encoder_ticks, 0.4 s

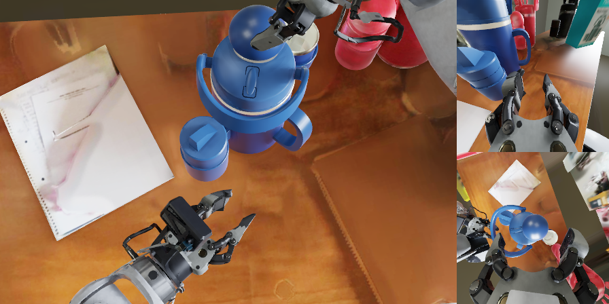R joints 6 -70 28 -50 -4 -40 77, 606 -69 343, 22 60 -77, 94 -35 -1, 115. L joints 90 -74 -63 -104 81 -23 -1, 393 -20 133, 61 -78 -8, -79 -62 0, 36. Camera 203 9 977, 32 -2 -95, -7 -100 0
2117,1250,2368,1482,2004,1594,2927,115,3074,1206,1330,870,2972,1786,2037,36

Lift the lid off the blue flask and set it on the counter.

2134,1260,2331,1480,2017,1595,2913,115,3014,1128,1361,947,3006,1830,2029,35
